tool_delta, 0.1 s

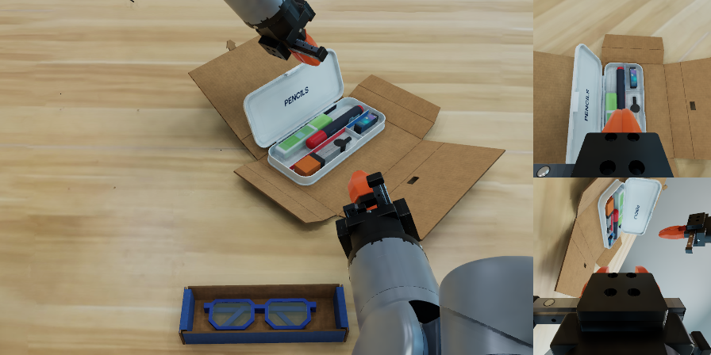R 103 389 349, 4 33 94, -39 -86 32, 31. L 60 364 574, 50 80 33, 69 -13 -72, 0. Camera 521, -1 72 69, 100 1 0

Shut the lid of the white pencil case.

R500500500500500500501 L500500500500500500500
